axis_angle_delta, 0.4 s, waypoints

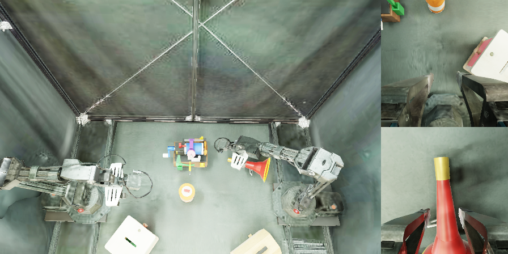R 189 -239 58, -1 -18 -98, 91 -41 7, 40. L 1 254 237, 0 -30 -95, -100 -1 0, 32. Camera -229 12 1245, 45 0 -89, 2 -100 1

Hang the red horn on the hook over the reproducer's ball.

right position: -1.1 0.6 -0.1; rotation: -0.24 -0.88 0.41 28.2; gripper: 4.1
left position: 0.0 0.0 0.0; gripper: 3.2
